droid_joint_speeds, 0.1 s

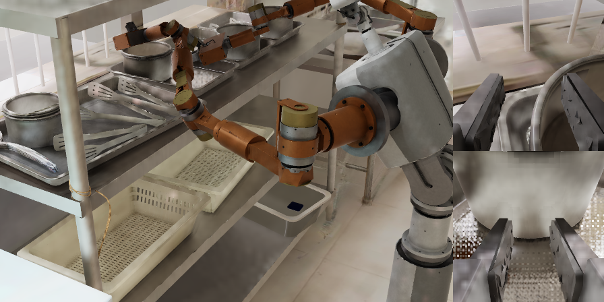R joints 45 49 -11 -92 33 40 75, 934 -161 67, 82 43 -38, 47 -88 1, 18. L joints -34 96 -34 -33 -16 51 -49, 1076 -15 143, 89 -24 -38, -26 -97 0, 28. Base. Camera -275 1498 771, 47 -75 -46, -85 -53 0

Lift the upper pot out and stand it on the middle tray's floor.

[0.00, 0.00, 0.00, 0.00, 0.00, 0.00, 0.00, 0.76, 0.00, 0.00, 0.00, 0.00, 0.00, 0.00, 0.00, 0.67, 0.000, 0.000, 0.00]
